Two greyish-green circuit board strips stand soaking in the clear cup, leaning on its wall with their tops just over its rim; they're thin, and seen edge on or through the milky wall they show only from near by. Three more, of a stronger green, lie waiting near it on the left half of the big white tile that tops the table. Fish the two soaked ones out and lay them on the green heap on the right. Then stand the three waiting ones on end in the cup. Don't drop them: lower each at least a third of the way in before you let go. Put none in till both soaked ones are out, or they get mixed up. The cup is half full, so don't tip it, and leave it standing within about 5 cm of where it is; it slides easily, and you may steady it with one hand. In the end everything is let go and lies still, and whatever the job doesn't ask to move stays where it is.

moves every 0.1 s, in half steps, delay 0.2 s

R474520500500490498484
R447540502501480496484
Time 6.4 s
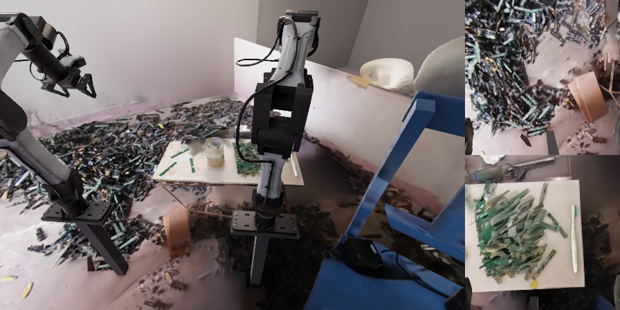C538 R542567413505586550600499491098 L365572426504589545600499492098

R409564501503466492467
R389574498505460491474
R382582494505460491471
R383586497506462489482
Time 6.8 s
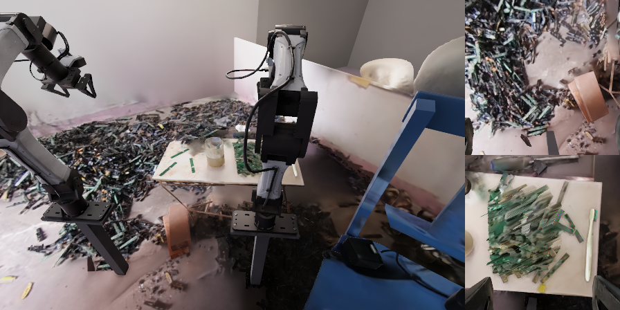C538 R531575414499586550600497507063 L365572426504589545600499492098

R385590497506462489484
R385590497506462489491
R389588498505464491495
R391586498505464491500
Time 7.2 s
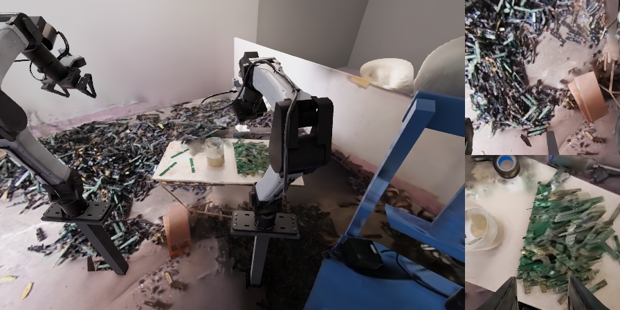C538 R508591415488585551593492536034 L365572426504589545600499492098

R411576499503470490500
R432566498503476490500
R464536501503488494500
R488516500503496496500
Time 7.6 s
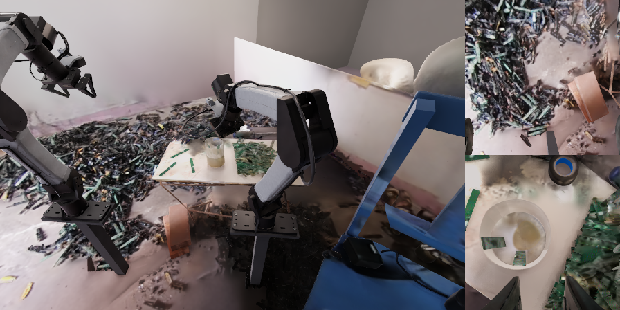C538 R489605415479584550582487555031 L365572426504589545600499492098

R498504502
R498500502
hold
hold
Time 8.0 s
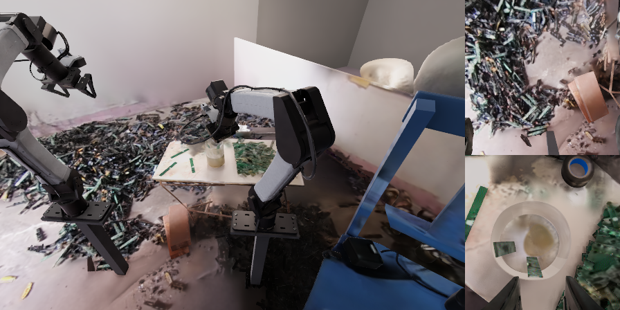C538 R486608414479584549580486558031 L365572426504589545600499492098

hold
hold
hold
hold
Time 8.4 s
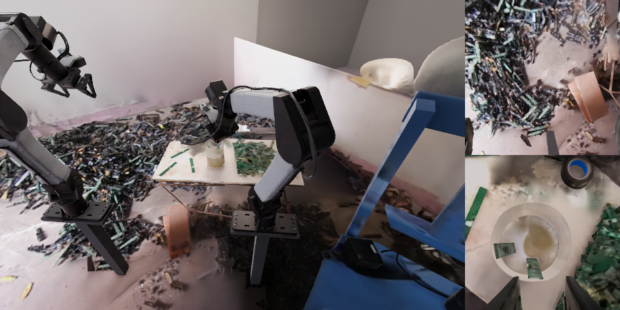C538 R486608414479584550580485558031 L365572426504589545600499492098

R498504502509506505500
R496510501517510511500
R498514498522516513500
R500512498526522516500
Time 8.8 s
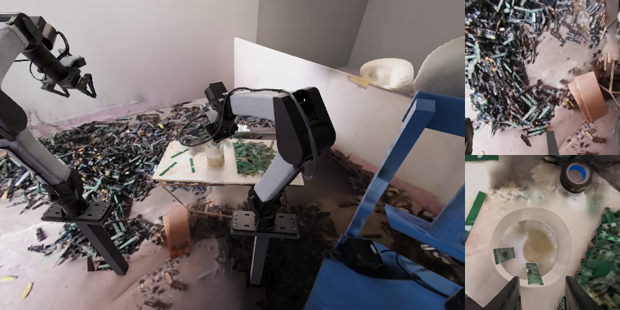C538 R485609415478582554580484557031 L365572426504589545600499492098

R504514501518520513500
R508520501509518507500
R508520503503512505500
R506520503502508502500
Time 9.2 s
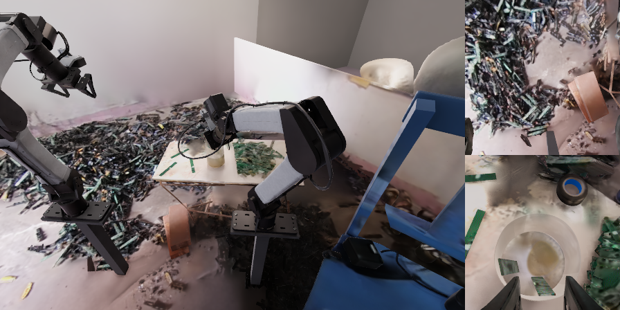C538 R484612415476572565585483550031 L365572426504589545600499492098

R504512503
R504508501
R502504502
hold
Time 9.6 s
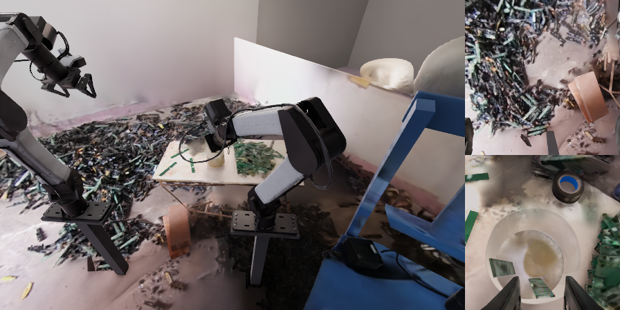C538 R485615415478571567587483547031 L365572426504589545600499492098

hold
hold
hold
hold
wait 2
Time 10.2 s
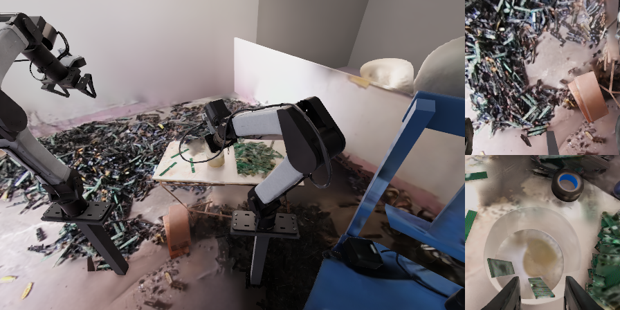C538 R485615415478571567587483546031 L365572426504589545600499492098

R500498500500500500469
R500498500500500500469
R500498500500500500489
R500498500500500500489
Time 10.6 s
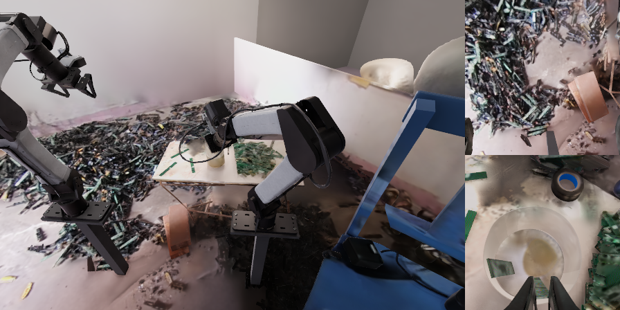C538 R485615415478571567587484546012 L365572426504589545600499492098

R500498500500500500489
R499466508
R500434516
R497388522
R492356527507500505490
R506354529498510512490
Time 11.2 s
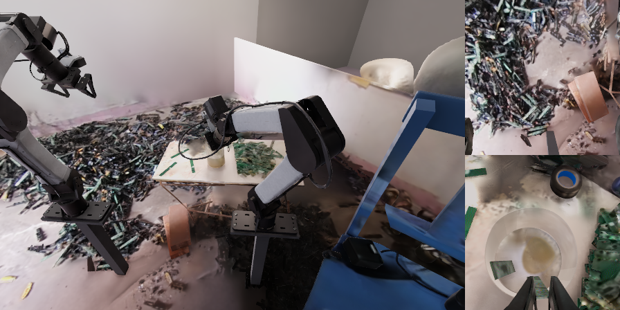C538 R485611415480574565587483546012 L365572426504589545600499492098

R522366532487522518490
R542408533472538528490
R550444530460550536490
R555476524453558542490
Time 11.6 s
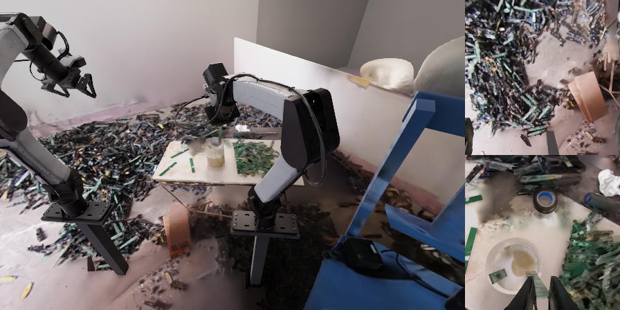C538 R489591419485577562591487539012 L365572426504589545600499492098

R551488522453560544490
R549492522453562545490
R549494524455562546490
R549500524455564546490
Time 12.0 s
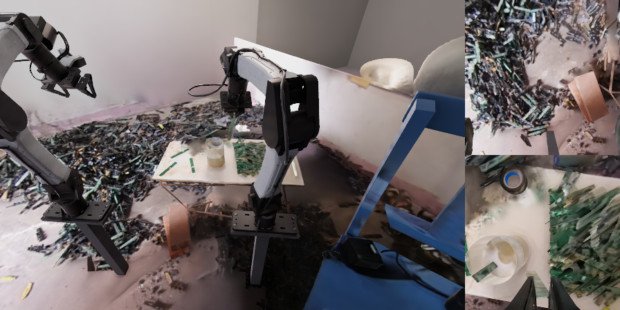C538 R502589422492590542600506506012 L365572426504589545600499492098

R547506523455564546490
R547514525457564546490
R547520525457566544490
R547532525457566544490
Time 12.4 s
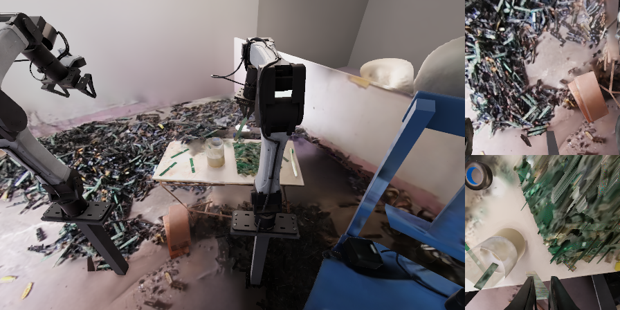C538 R514592425487597518592519465012 L365572426504589545600499492098

R546540527459568544490
R547556525459570542490
R545566525459570542490
R545578525459572542490
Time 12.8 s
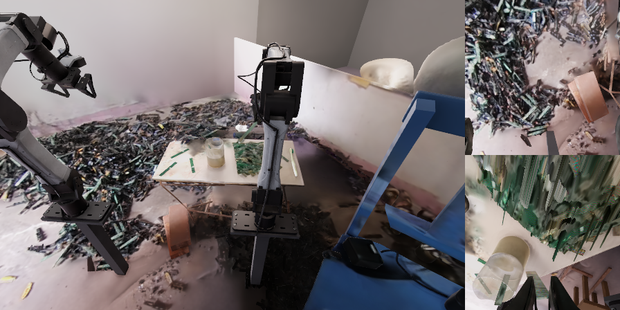C538 R525600428473596500568519429012 L365572426504589545600499492098

R545586525459574542490
R539586524464568537490
R533586523469562534490
R514576514480542527490
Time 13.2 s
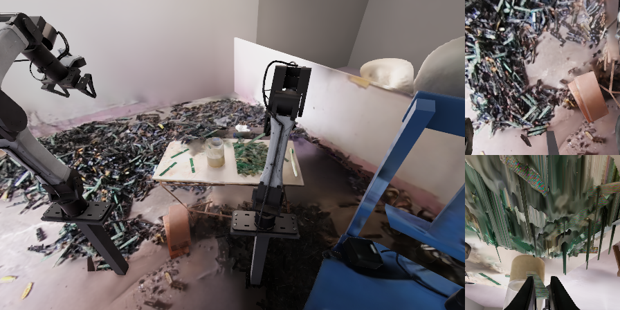C538 R535616430454589490534507406012 L365572426504589545600499492098

R499568506487526520490
R490540500494514515490
R490516499496508512490
R494510497497506508490
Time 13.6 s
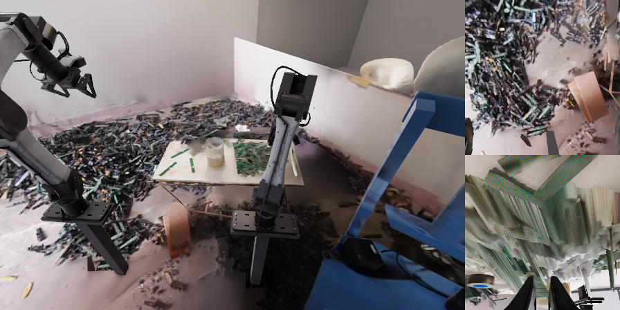C538 R539629433444583493513500401012 L365572426504589545600499492098

R494508497497504508490
R494508497497504508490
R494508497499504508490
R496508497499504506490
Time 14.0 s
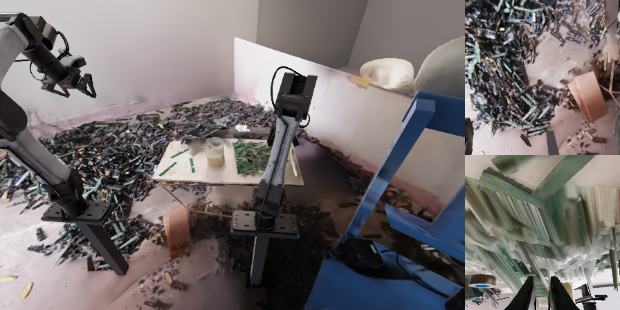C538 R539629433444582493512499401012 L365572426504589545600499492098

R498504498
hold
hold
hold
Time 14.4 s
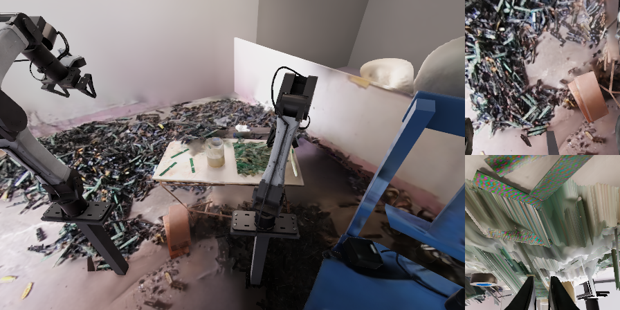C538 R538630433441581493510499401012 L365572426504589545600499492098

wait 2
R500500500500498500520
R500500500500498500520
R494470499501496494515
R488436496504492488500
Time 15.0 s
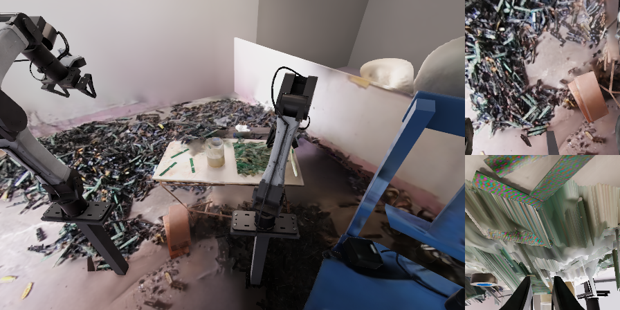C538 R538631433441581493510499400023 L365572426504589545600499492098

R452416485511480465500
R418400484525464441500
R385392471529454426500
R383402458524456419500
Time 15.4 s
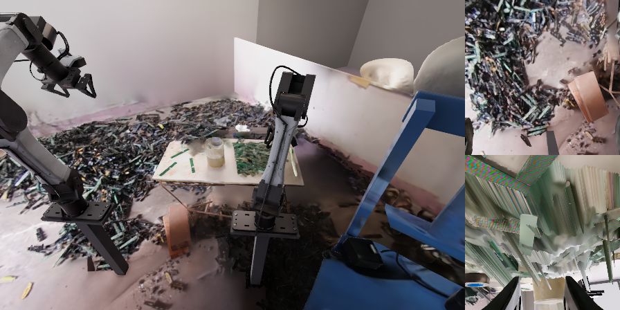C538 R531624431451587490519499402030 L365572426504589545600499492098

R394422452525462415500
R402434455527466413500
R399444457543470417500
R396450462556472423500
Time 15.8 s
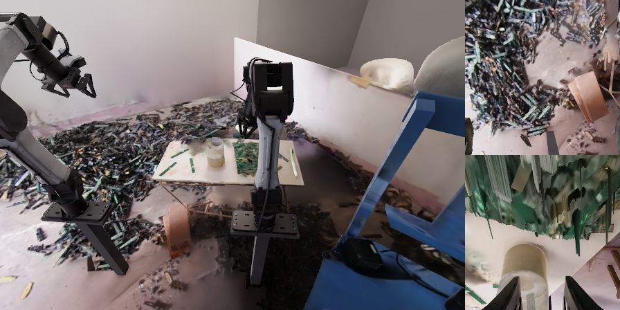C538 R505611423490599493549499413030 L365572426504589545600499492098

R400464465572478438500
R403476475584482454500
R432482482574490467500
R455478491564496475500
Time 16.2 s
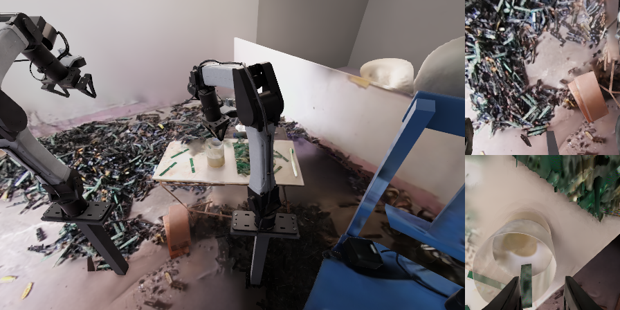C538 R484609415517597518567501426030 L365572426504589545600499492098

R487468506547502485500
R504466513533506493500
R512466514523506495500
R509470509516502498500
